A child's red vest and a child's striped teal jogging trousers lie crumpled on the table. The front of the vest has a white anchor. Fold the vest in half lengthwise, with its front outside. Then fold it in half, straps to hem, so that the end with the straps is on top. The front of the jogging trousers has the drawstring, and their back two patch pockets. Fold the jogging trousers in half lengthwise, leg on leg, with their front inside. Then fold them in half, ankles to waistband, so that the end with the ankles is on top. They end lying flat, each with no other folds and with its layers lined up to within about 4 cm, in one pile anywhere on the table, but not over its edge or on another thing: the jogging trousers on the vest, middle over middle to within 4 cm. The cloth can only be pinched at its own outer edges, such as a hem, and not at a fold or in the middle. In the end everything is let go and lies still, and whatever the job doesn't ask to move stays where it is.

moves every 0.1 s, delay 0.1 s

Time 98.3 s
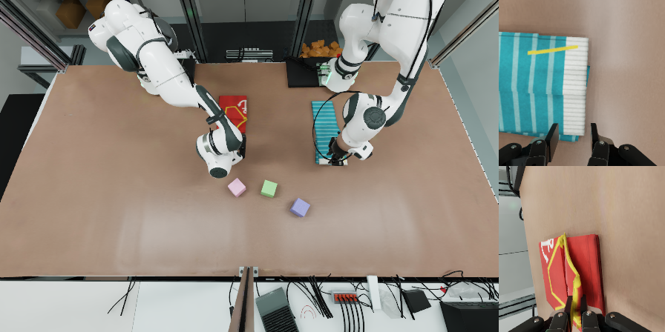C571 R473728381506551586493586449012e412620396 L595723333500600500501500400040e614575416

R499488500502499496490
R499493500
R499496501
R499498502
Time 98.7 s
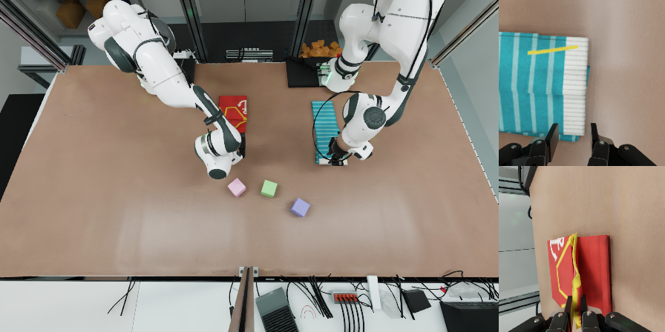C571 R473726380507549587497587451012e411620395 L595723333500600500501500400040e614575416

R500499503
R499500503
R499501503
R498501502
R499501502
hold
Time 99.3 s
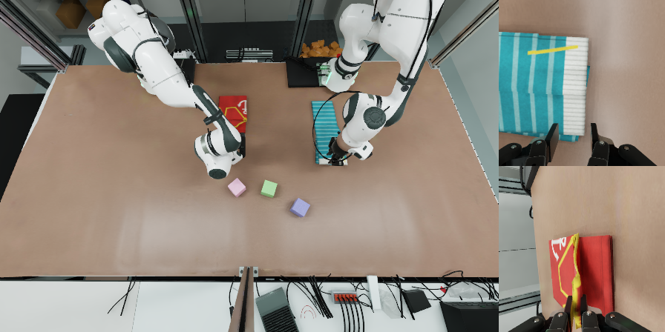C571 R473725381507549587497587451012e411620395 L595723333500600500501500400040e614575416

hold
hold
hold
hold
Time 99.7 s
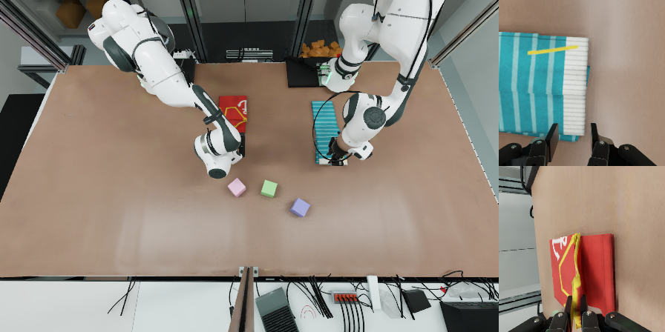C571 R473725381506549587497587451012e411619395 L595723333500600500501500400040e614575416

R501502499
R500502499
R500502499
R500502499
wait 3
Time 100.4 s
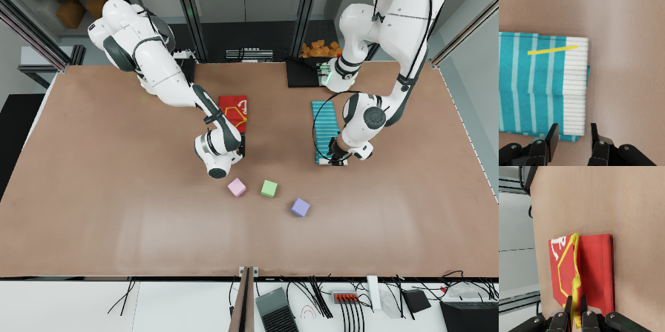C571 R473725381506550587497587451012e411619396 L595723333500600500501500400040e614575416

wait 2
R500500500500501500528
R500499500500501500528
R500499499500500500528
R501498499500500500520
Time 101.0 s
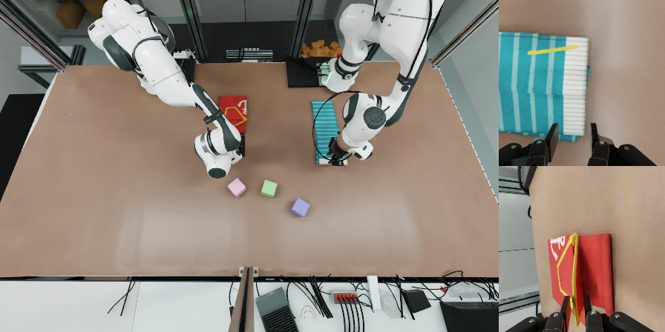C571 R473725381507550586496587450032e411619396 L595723333500600500501500400040e614575416

R501498499501500500508
R501499499
R501499498
R501498497
